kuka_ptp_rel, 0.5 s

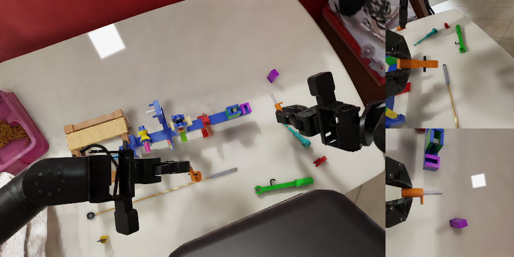R joints -34 -85 85 -124 -91 3 -29, 322 -309 122, 51 14 -85, 9 -99 -11, 14. L joints -54 59 -83 -117 -60 -39 -19, 256 19 191, -7 -68 -73, 33 68 -66, 16. Camera 168 29 942, 23 -8 -97, -33 -94 0

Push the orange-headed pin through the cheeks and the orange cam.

R: PTP_REL {A1 -0.31, A2 1.30, A3 -0.12, A4 -8.96, A5 -3.12, A6 -1.91, A7 -7.79}
R: GRIP(0.0)
L: PTP_REL {A1 -4.13, A2 0.52, A3 0.95, A4 -3.71, A5 -19.31, A6 -2.11, A7 11.63}
L: GRIP(0.0)
